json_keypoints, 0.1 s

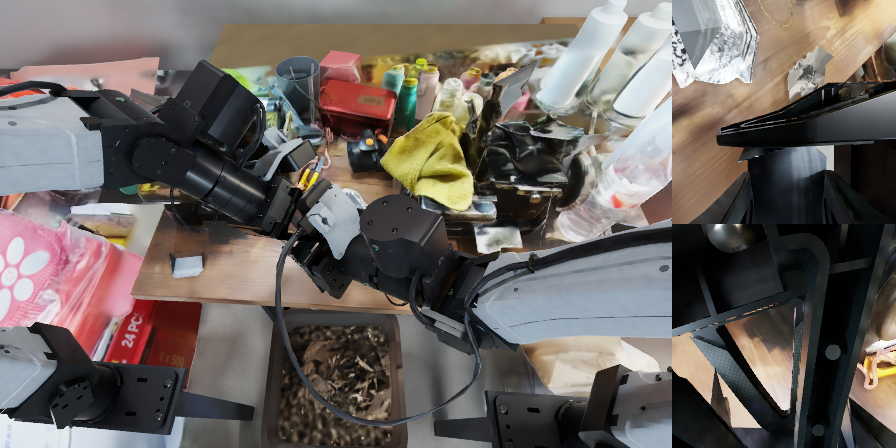R 209 49 103, 46 81 -37, 87 -49 0, 55. L 207 43 120, -4 -67 -74, -39 -68 62, 36. Camera -14 -29 515, 51 7 -86, 7 -100 -4
{"right": {"points": [154.5, -47.8, 147.8, 176.5, 67.7, 103.1, 242.0, 30.8, 103.2]}, "left": {"points": [211.3, 122.6, 209.2, 196.0, 23.8, 137.2, 217.9, 61.4, 102.5]}}

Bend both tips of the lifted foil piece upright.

{"right": {"points": [154.9, -49.5, 148.4, 177.6, 66.0, 104.2, 242.6, 29.3, 104.6]}, "left": {"points": [211.7, 122.4, 209.3, 197.1, 25.0, 136.1, 217.4, 59.9, 103.8]}}
